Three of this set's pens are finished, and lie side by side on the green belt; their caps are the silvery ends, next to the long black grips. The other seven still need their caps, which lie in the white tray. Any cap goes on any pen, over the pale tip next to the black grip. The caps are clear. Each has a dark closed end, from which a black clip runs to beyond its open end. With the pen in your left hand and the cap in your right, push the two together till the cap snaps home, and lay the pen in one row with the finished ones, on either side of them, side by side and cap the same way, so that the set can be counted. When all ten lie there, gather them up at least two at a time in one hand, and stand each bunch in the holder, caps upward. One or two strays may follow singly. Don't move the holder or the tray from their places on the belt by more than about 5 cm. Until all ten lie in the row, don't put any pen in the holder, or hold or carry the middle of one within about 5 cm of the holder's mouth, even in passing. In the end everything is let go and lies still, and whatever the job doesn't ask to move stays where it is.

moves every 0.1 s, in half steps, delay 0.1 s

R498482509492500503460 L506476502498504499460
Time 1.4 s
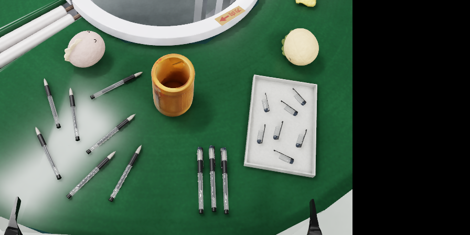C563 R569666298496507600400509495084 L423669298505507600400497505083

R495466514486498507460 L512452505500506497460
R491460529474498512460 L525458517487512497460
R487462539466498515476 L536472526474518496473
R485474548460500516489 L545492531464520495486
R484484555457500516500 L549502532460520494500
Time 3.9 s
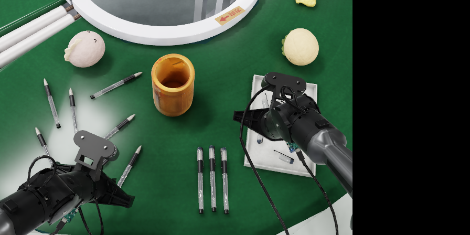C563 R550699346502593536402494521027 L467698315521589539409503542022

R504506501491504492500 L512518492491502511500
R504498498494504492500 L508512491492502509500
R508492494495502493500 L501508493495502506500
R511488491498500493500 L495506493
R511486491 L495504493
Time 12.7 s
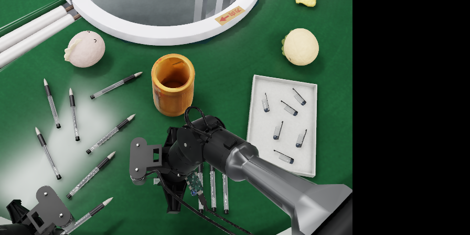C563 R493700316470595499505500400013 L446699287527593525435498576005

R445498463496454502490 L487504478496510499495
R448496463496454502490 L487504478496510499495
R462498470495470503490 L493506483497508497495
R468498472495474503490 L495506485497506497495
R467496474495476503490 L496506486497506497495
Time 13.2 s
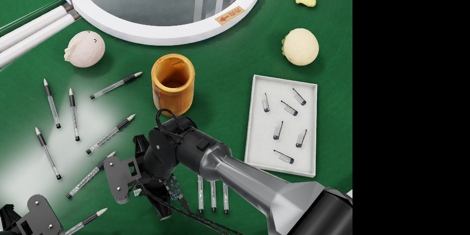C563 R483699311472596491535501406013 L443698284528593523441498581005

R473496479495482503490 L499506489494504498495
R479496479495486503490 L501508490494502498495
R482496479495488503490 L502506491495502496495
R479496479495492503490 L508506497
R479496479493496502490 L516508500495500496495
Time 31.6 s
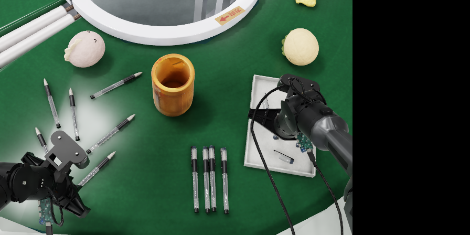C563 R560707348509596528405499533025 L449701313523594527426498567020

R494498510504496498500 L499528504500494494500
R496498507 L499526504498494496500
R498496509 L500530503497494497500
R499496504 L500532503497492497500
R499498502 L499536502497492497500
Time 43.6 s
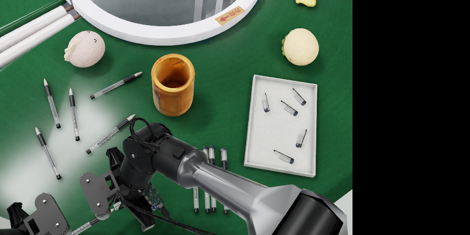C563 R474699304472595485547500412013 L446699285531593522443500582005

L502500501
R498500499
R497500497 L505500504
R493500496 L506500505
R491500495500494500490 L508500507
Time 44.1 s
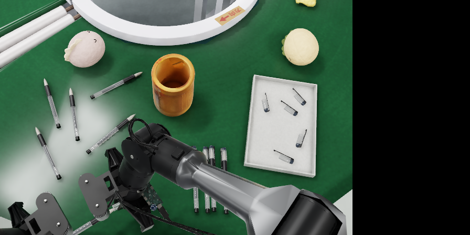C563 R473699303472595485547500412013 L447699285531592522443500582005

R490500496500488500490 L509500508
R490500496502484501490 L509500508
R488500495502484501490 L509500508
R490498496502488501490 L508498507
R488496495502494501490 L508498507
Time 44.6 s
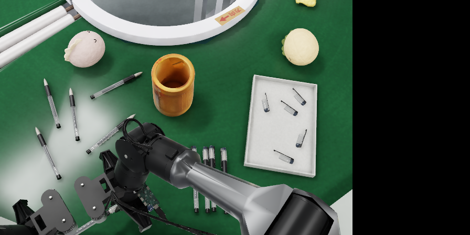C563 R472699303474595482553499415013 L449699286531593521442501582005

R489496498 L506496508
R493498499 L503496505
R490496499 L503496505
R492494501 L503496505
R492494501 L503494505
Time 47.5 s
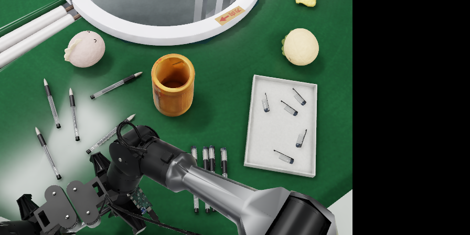C563 R469697302470594483555503417025 L451698289532591524443498582005

R599506544496514486500 L508512491487484499495
R605516541496518486500 L515512495486478501495
R611520541495522485500 L523514498486474501495
R619522543496526483500 L529514504487468502495
R599520536496520486500 L516514503489474504495
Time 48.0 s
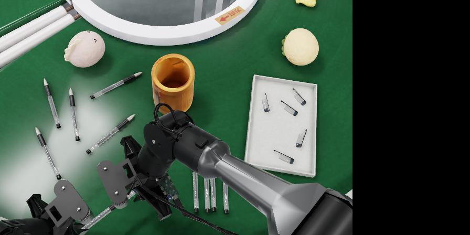C563 R482694309469594487546502411025 L458697290534591525435503576005

R601524533495522485500 L516514506492474506495
R609526534494526482500 L522514508496474507495
R620528538494530482500 L531512513496468507495
R598528530495522485500 L514510512498476509495
R600528529495524485500 L512508513499476510495
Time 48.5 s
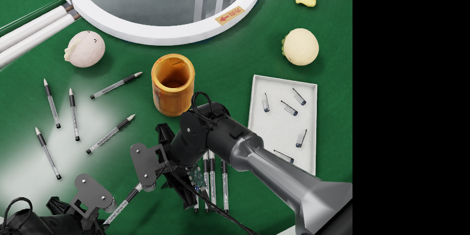C563 R496694315470595491532502405025 L467698293529592527422507562005

R607528529493528483500 L517510514501474511495
R618530531492532482500 L524508521502470513495
R624530534492534482500 L526508525504466514495
R626532532492536482500 L526506528504464517495
R618530526492534482500 L517506526503466518495
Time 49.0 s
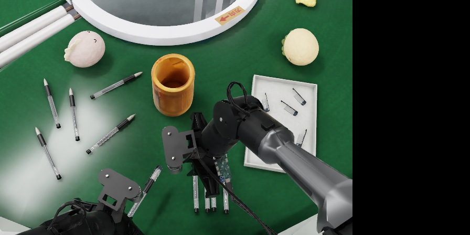C563 R510695322471596497514501401025 L478699296523592532412506547005

R619530524490536484500 L521504531504464520495
R621530523490538484500 L522502535504462520495
R609530518492534485500 L514500533506466518495
R609532515491536486500 L515496537507464517495
R609532515491538486500 L520494541507462517495
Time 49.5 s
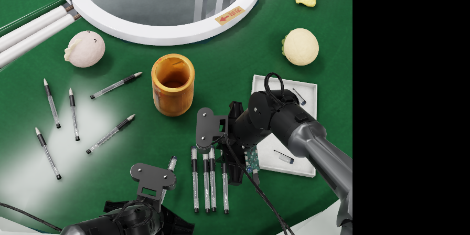C563 R525696329473596504491502400025 L492702300512593534403504525005

R600530510489534485500 L511490539508466515495
R603530510489536485500 L507488538508468512495
R610530511489542488500 L508484539506468511495
R616530513489548488500 L501486538508472509495
R613530511489548488500 L492490533508476509495
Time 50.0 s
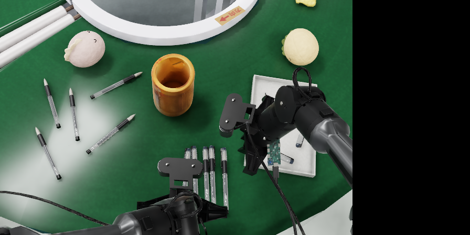C563 R538696335477597510466502406025 L506704304506594535400505506005

R589530501489534488500 L475486526508482512495
R581530496489532488500 L466490521508488512495
R578530496488532489500 L459494520509492514495
R579532495489534491500 L459496520509494514495
R567530490489524491500 L459488520509496514495
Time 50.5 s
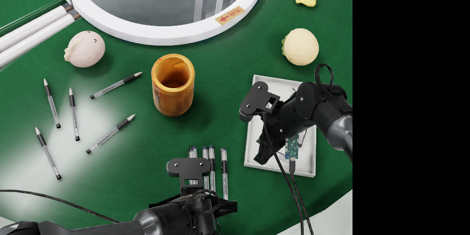C563 R548697340481597516445502417025 L509709305504594534400505498005

R560532489489520491500 L459488520511496512495
R559530487488518489500 L460488521511496512495
R559530487488520489500 L460490521511496512495
R559530487488520489500 L456494520509498514495
R557530486489518491500 L456498520509498514495
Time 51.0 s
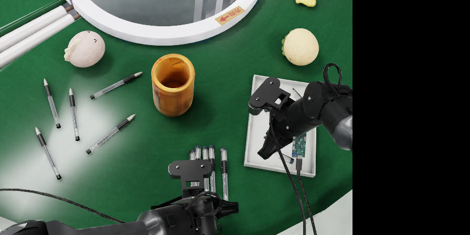C563 R552697341483597518435502424025 L510711306504594534400506497005

R556530488489516491500 L455504519508498515495
R554532486489514491500 L453508517508496518495
R550532482488510489500 L450506515508496518495
R545532481488506489500 L447506515507496519495
R544532480488504489500 L446506514506498518495
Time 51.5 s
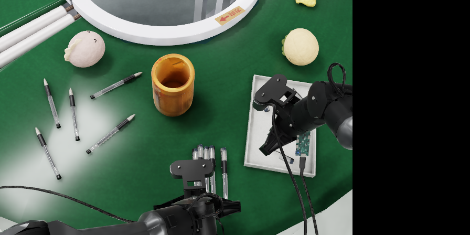C563 R554697342484597520429503429025 L512711306506593536400508497005

R544532480488504489500 L446506514504498520495
R544532480487504491500 L446506514504498520495
R534526482488502492500 L444506512506498521495
R522518487491502495500 L444506512504496520495
R509510489 L444506512504496520495
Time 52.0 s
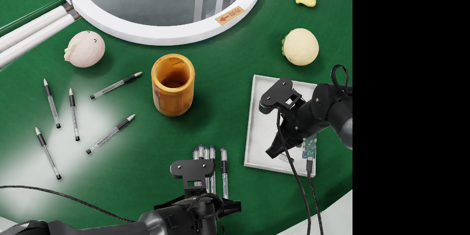C563 R559700341488598517428503430025 L512711306507593536400508497005

R502504491 L444506512506498521495
R500502494 L444506512506498521495
L444506512504498520495
L444506512504498520495
L444506512506498521495
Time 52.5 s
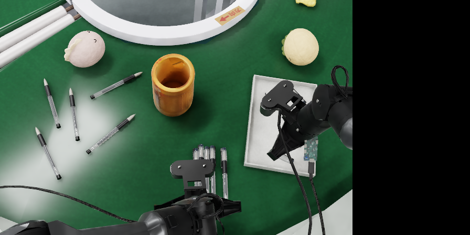C563 R560700340488598515428502431025 L512711306507593536400508497005

L500500500500500500495
hold
L489500501
L466502502502500513495
L456502504504500517495
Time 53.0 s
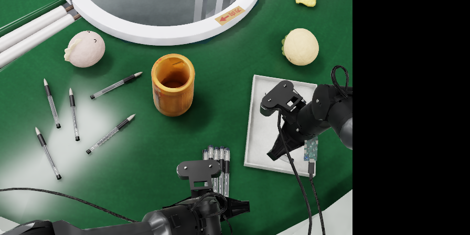C563 R560700340488598515428502431025 L517711306514593535401515498005

L455502506504500517495
L455502506504500517495
L455494506504498520495
L457486507504498522495
L460488510504496522495
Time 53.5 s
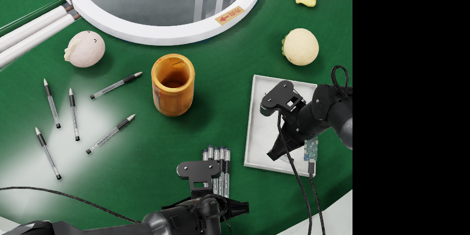C563 R560700340488598515428502431025 L516711306511593536401513499005

L464488514504496522495
L471486518506496521495
L480482520508498518495
L485474524508496515495
L485472524509496514495
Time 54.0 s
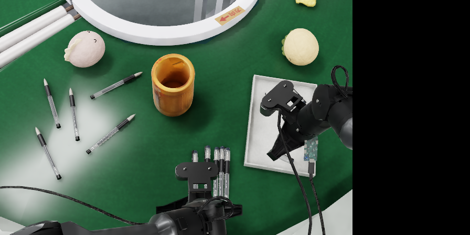C563 R560700340488598515428502431025 L511713306498593536400499498005

L486476522508496509495
L489482519508496507495
L493486518507498504495
L493490518507498501495
L493490518507498501495
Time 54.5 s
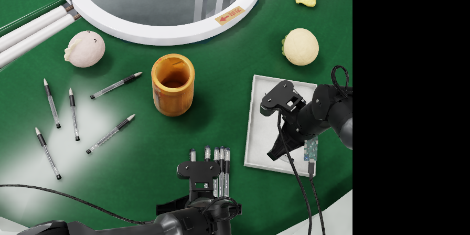C563 R560700340488598515428502431025 L510713307493593537400494498005

L493488518507496501495
L491488516504496501495
L493490515
L491488516
L493488515
L494490513
L495490512
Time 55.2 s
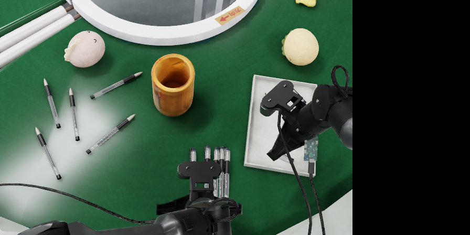C563 R560700340488598515428502431025 L510713307493592538400494498005

L495490509
L496490507
L498492506
L500492503
L504492501
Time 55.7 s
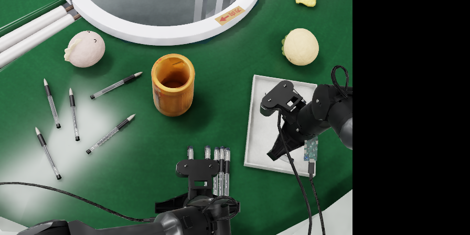C563 R560700340488598515428502431025 L509713308492592538400492497005

L504492501
L506494500
L503496500
L503496500
L501496498
L501496498
hold
L501496498
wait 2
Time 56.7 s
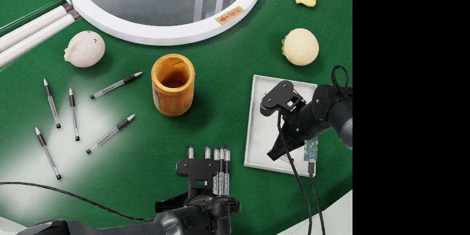C563 R560700340488598515428502431025 L509712308492592539400493497005

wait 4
L503496500
L503490500501502498495
L508490499500502494495
L513490498499502492495
L515496498498502490495
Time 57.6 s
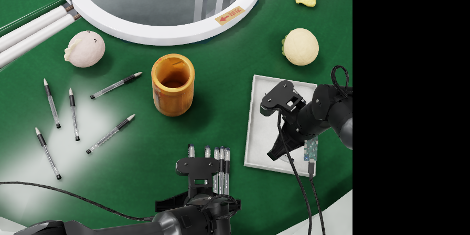C563 R560700340488598515428502431025 L510711309493592539400494497005

L518502494498502490495
L514508493498502493495
L510510495497500495495
L507510495
L504510495
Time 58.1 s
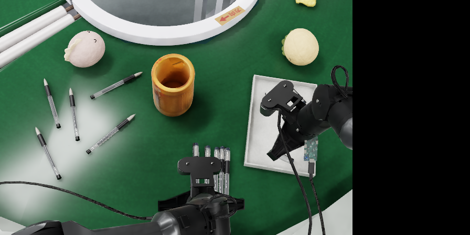C563 R560700340488598515428502431025 L512710309497592540400498497005

L505510494
L504510495
L502510494
L502508494
L501508496
L500506497
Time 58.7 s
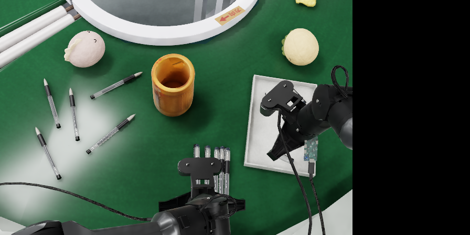C563 R560700340488598515428502431025 L512710308499592539400500497005

L500504500
L498504499
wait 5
R504502501500510500500 L500502500
R507504504500518500500 L502506501
R512506505501532498500 L500504500500500500514
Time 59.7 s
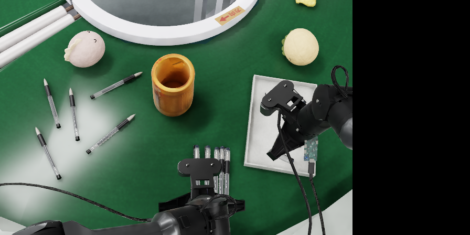C563 R560700340489598515426502433025 L512711308498592538400500497005

R516508506503540497500 L499502502500500500505
R518510510503546497500 L499476502
R516510512505548497500 L499450502
R516508512507548498500 L476442506502496501500
R516508512508546499500 L453434512503494500500
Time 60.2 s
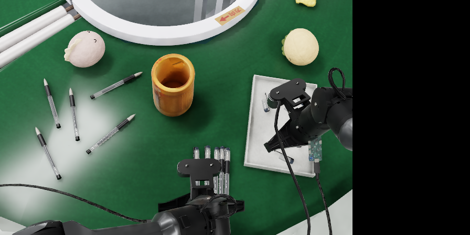C563 R563702340495598517410503457025 L512710307498593537400499496010

R515508513508542499500 L429450521501488498511
R514508512508538499500 L411470523502486501511
R511506512508532499500 L414484523502486501505
R512506511508530499500 L418490521500486500500
R511506512510530501500 L421492524501486498500
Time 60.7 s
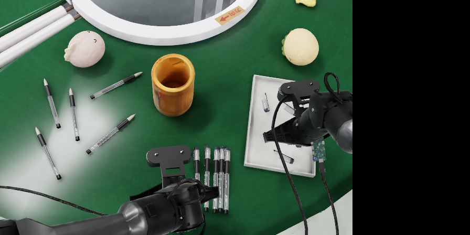C563 R566704341501598520401504486025 L497703310494593537401498487020

R511506512510528501500 L422492525503486500500
R512506513510528501500 L420494525503486500500
R512504513511530499500 L417496526503486500500
R512504513511528499500 L419496523503488500500
R512504513513528501500 L419498523503488500500
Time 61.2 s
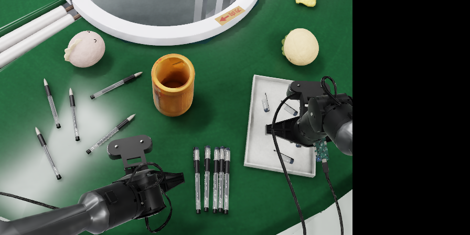C563 R569705342506597522400504509025 L480702314491593536403500476020

R511504515513528503500 L418498524502488501500
R511504515513526503500 L421500524502488501500
R509504514511524502500 L418500524500488503500
R509502514511520499500 L417500523500488503500
R511502512510518501500 L419502523500490503500
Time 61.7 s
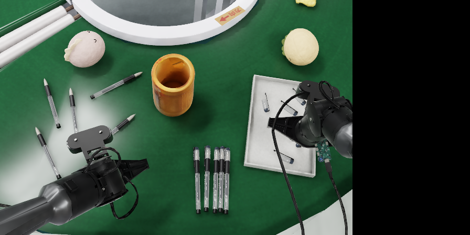C563 R571706343509596525404501529025 L463701318487593535406500465020

R508500512510512501500 L419502523500490503500
R505500512510508501500 L417502523500490503500
R507500514508506499500 L419502523500492503500
R506498511507504498500 L425504519500492503500
R505498510507500498500 L435504517500494503500
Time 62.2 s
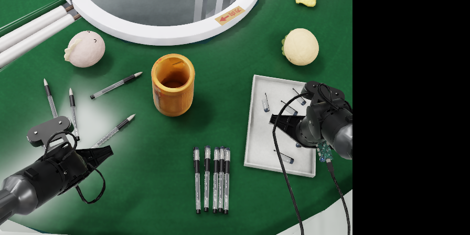C563 R571707343510596527408499539025 L446701322484593534411501455020

R505498510507498498500 L447504515500496503500
R504496511505496497500 L457508513500498503500
R504496511505496497500 L465510512499498502500
R503496508 L477510509
R502496507 L488516508
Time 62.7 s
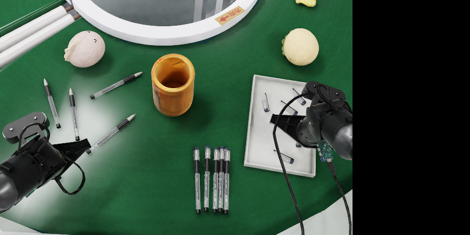C563 R572707344511595528408499539025 L436701325481593533414501450020

R502498504 L496522505
L499526504
L499524502
L499526502
L499528502
